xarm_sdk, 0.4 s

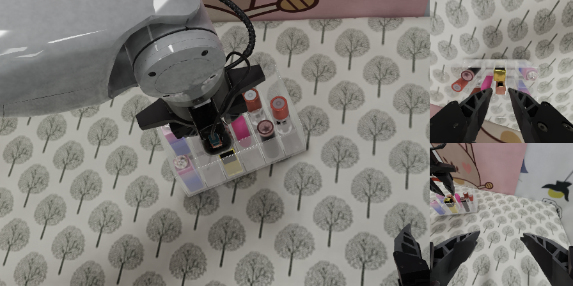R 363 -304 132, 79 20 -58, 27 -96 2, 79. L 498 -28 91, 15 8 -98, -45 89 0, 29. Camera 170 -217 713, 42 26 -87, 14 -97 -21
right.set_servo_cartesian([363.2, -304.2, 132.1, 177.7, -54.3, 17.3])
right.set_gripper_position(850)
left.set_servo_cartesian([498.4, -28.2, 90.9, 179.8, 10.0, -153.2])
left.set_gripper_position(313)

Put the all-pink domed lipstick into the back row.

left.set_servo_cartesian([502.3, -34.4, 117.7, 180.0, 9.3, -160.6])
left.set_gripper_position(324)
